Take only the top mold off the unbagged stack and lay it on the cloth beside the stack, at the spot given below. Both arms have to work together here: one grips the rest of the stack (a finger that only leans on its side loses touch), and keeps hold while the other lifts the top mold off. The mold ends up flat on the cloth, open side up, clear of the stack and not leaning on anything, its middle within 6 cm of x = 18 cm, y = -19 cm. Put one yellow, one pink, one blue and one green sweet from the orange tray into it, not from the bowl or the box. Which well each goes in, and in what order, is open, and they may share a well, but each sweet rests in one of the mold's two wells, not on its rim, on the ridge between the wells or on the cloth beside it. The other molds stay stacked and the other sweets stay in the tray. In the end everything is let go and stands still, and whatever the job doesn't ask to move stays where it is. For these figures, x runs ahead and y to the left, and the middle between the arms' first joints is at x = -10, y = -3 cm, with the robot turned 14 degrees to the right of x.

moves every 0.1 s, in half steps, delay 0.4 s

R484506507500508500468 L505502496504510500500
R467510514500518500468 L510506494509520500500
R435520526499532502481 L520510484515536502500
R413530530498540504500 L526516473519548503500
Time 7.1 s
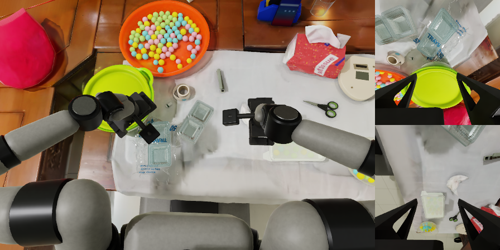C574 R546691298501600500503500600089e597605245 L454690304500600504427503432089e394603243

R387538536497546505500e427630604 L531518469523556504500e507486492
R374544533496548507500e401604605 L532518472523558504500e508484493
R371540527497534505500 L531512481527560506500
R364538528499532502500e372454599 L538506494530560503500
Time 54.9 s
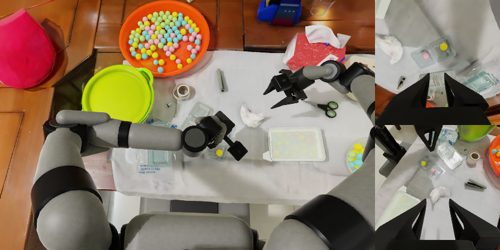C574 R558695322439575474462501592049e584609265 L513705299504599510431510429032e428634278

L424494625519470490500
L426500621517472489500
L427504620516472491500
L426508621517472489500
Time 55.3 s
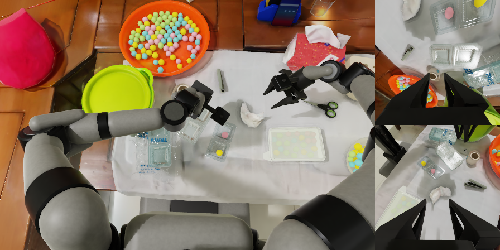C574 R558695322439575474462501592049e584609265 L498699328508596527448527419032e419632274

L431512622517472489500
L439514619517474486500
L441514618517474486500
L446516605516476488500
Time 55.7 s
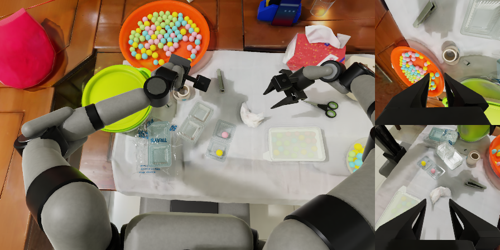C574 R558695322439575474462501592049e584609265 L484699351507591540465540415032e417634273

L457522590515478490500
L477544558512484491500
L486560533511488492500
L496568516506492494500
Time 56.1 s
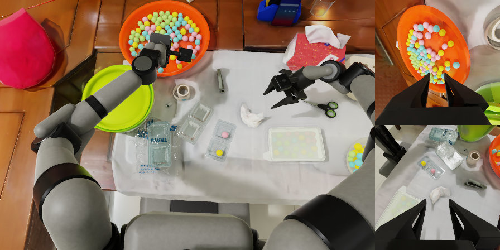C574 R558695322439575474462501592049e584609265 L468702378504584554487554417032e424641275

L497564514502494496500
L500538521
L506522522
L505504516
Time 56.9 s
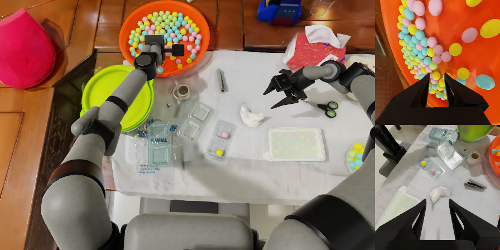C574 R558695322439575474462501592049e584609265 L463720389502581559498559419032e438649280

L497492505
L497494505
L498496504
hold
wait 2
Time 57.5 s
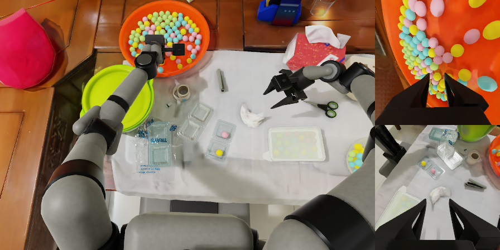C574 R558695322439575474462501592049e584609265 L463720390502580560498560420032e439649280

hold
L501506507504500500500
L500510516509500500500
L502518513
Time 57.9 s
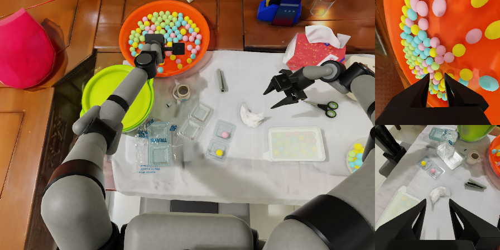C574 R558695322439575474462501592049e584609265 L463719390502580560498560420032e440649280

L507520508
L507518508
L509512509
L509514505
L509518500498502499500
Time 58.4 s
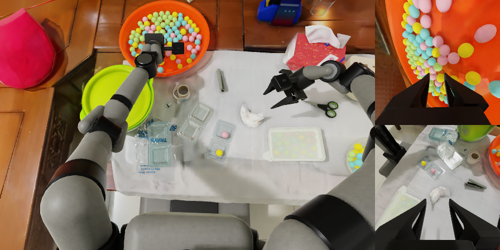C574 R558695322439575474462501592049e584609265 L462721393501577563498563423032e444649282

L509516500
L507510504
L510510503
L511516497
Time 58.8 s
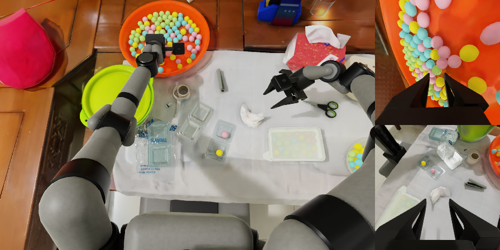C574 R558695322439575474462501592049e584609265 L463724395502577564498564423032e450648284

L511518492
L509510496
L507504499
L505506498
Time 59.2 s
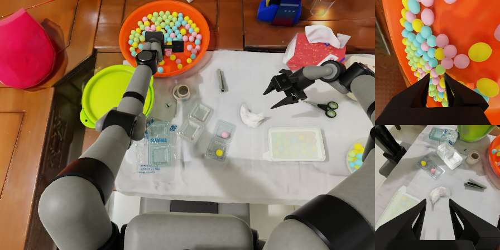C574 R558695322439575474462501592049e584609265 L462724397501576565498565424032e455648285

L506508494
L506510494
L502506496
L496504498
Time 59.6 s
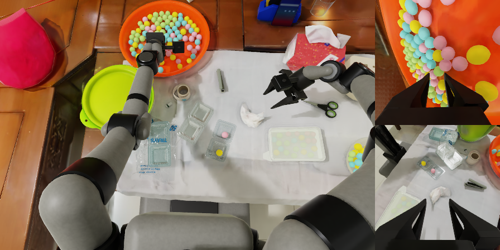C574 R558695322439575474462501592049e584609265 L462724397501576565498565424032e457650284

hold
hold
hold
hold
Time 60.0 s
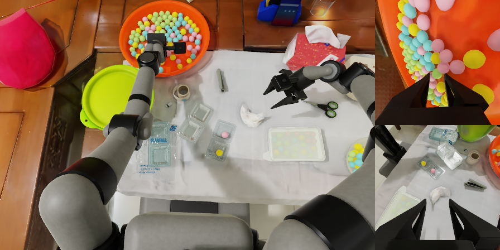C574 R558695322439575474462501592049e584609265 L463725396502577564498564423032e458650284

hold
hold
hold
L500502500503500499494
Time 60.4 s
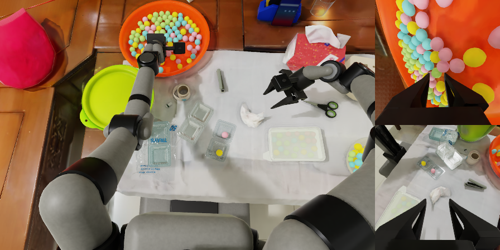C574 R558695322439575474462501592049e584609265 L463725396502577564498564423032e458651284

L501502503504500500494
L499504502507500499500
L503502504507500499500
L504502502
L502502501504500500500
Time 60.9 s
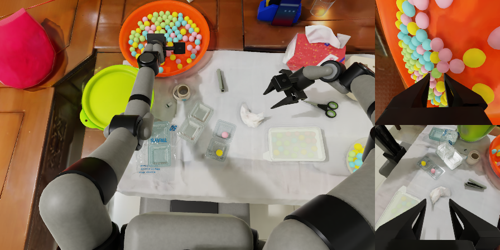C574 R558695322439575474462501592049e584609265 L463726396502577564498564423028e458651284

hold
hold
hold
hold
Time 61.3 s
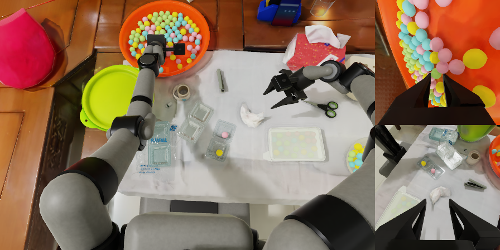C574 R558695322439575474462501592049e584609265 L464726397502575566498566425026e459652284

L498502499500500500495
L498504499500500500495
L498504499500500500492
L501502498500500500492
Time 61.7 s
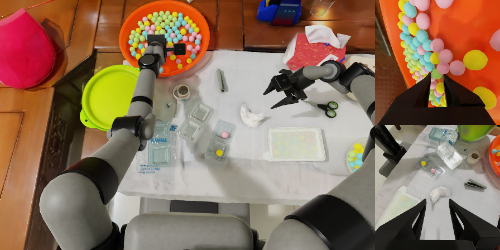C574 R558695322439575474462501592049e584609265 L464726397502574567498567426026e460652283

L500502500500500500495
L500500500500500500495
L500500500500500500506
hold
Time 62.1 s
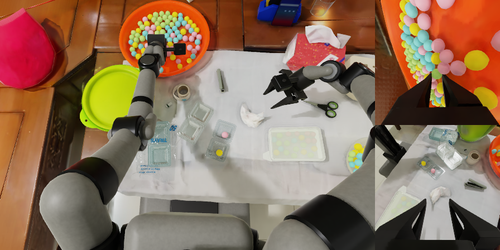C574 R558695322439575474462501592049e584609265 L464726397502574568498568426022e460652283

L496500500
L494500499499498502500
L495498497
L497494496
L495490493
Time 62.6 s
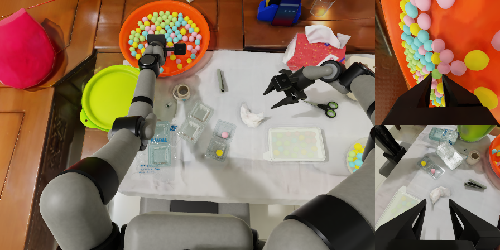C574 R558695322439575474462501592049e584609265 L464725397502574568498568426022e460652283

L493490487
L494486485
L502478485
L502470488
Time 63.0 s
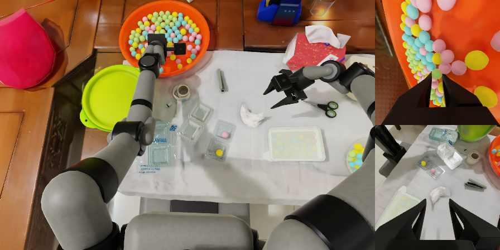C574 R558695322439575474462501592049e584609265 L464723397502573568497568427022e458658279

L503470490
L502486492
L504496497
L504498500
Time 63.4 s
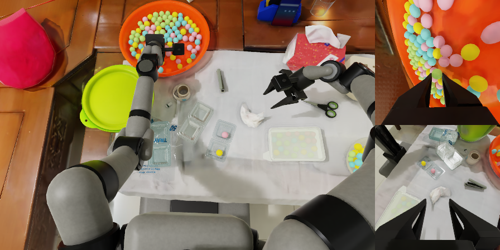C574 R558695322439575474462501592049e584609265 L462720394501574568497568427022e456666273

L506496501
L506494501
L506496501
L505496503
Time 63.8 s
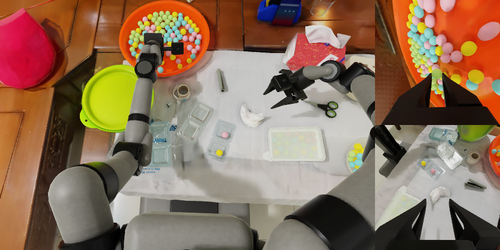C574 R558695322439575474462501592049e584609265 L462718393501574568497568426022e455668271

L504496502
L502496501
hold
hold
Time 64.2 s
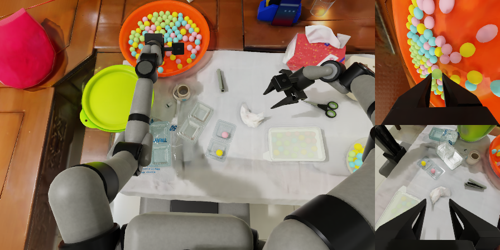C574 R558695322439575474462501592049e584609265 L462719393501574567497567426022e455668271

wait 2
L502480492498502499500
L507462483497504501500
L514436467495510504500
L521428450493512505500
L539448426486520508500
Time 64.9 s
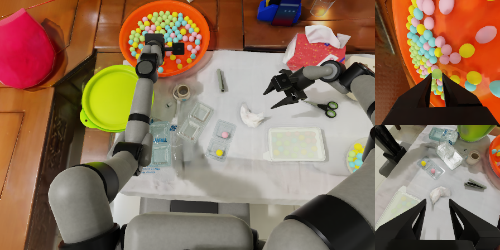C574 R558695322439575474462501592049e584609265 L463718392502574567497567426022e455669270

L557474410480526512500
L572494394474532513500
L578498388473534515500
L581498387475536516500
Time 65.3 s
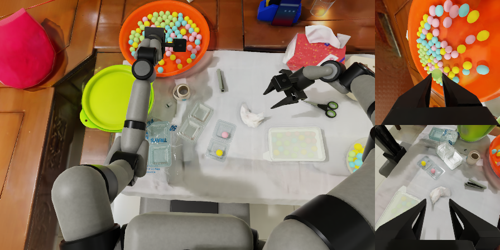C574 R558695322439575474462501592049e584609265 L468701384504577563489563423022e450674263

L583500388476536514500
L580506389476536514500
L580510389475536516500e468486500
L580516389475536516500e467478514
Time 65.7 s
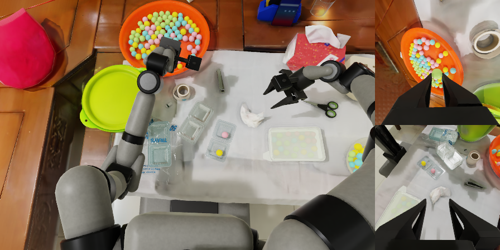C574 R558695322439575474462501592049e584609265 L482699365509587549468549419022e446677256

L574514395477534517500
L572512403478534515500
L571514404480536516500
L554526423482528515500
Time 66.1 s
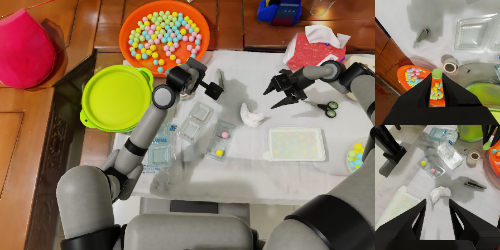C574 R558695322439575474462501592049e584609265 L503702337510596526439526425022e440674256

L555530430483526514500e520456546
L539542458488518509500e524470536
L528550479493516505500
L511550501499508502500
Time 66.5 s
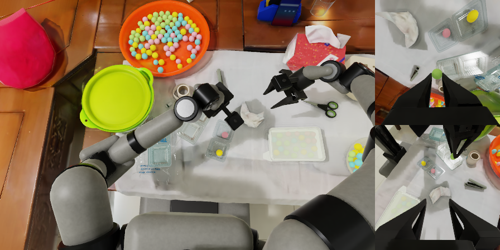C574 R558695322439575474462501592049e584609265 L517705318506599510422511438022e436665265

L507548499e507482516
L507538499e505474519
L504528502
L503510515
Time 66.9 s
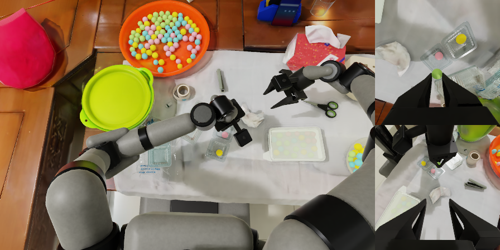C574 R558695322439575474462501592049e584609265 L523716309499600500415499447022e439659271

L502504508
L506498506
L506496506
L505496507
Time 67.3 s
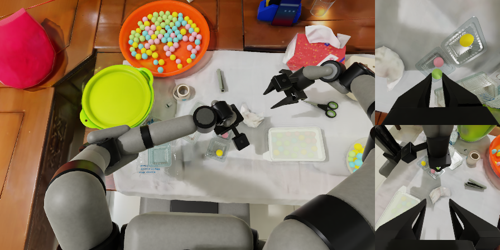C574 R558695322439575474462501592049e584609265 L523723308499600500414499449022e440658272

L505496507
L505498503
hold
hold
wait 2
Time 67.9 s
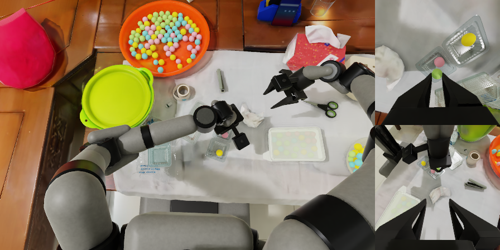C574 R558695322439575474462501592049e584609265 L524723308500600500414500449022e440658272

L499500502497500501514
L499500502497500501510
L499500502500500500506
hold
hold
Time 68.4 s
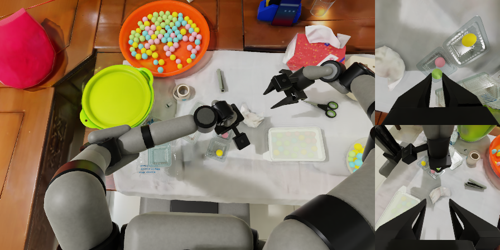C574 R558695322439575474462501592049e584609265 L524723308500600500414500449026e440658272

hold
L496480503500498500500
L495460504
L488432518503492499500e480450528
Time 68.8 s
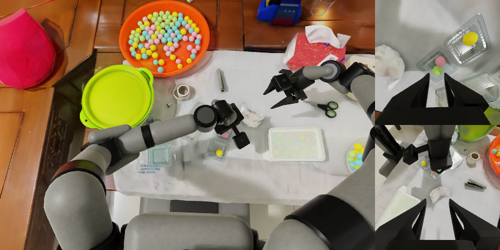C574 R558695322439575474462501592049e584609265 L524723309500600500414500449032e440657273

L473416536506484501500e473430536
L449430563512480502500
L435456572511478501500
L410484588508472502500e458450506
L401490601511470501500e458444506
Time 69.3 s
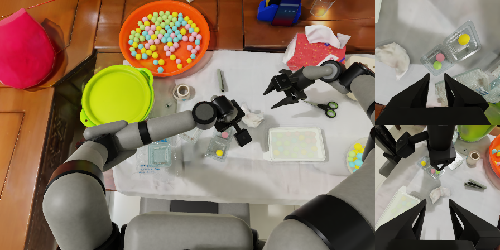C574 R558695322439575474462501592049e584609265 L522711312501600501417501444032e437652275

L398488610515468502500
L400488607513468501500
L397496599511468501500
L398500597509470500500
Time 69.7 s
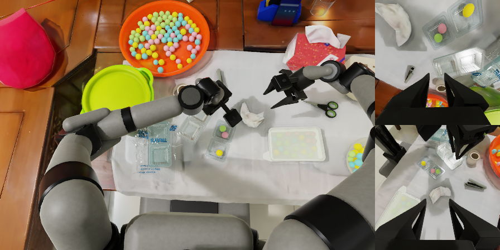C574 R558695322439575474462501592049e584609265 L508706327500600508427505432032e430643277

L398504594510472499500e489482503
L399506592512472500500e495486504
L395506591511472501500
L399504595512472500500
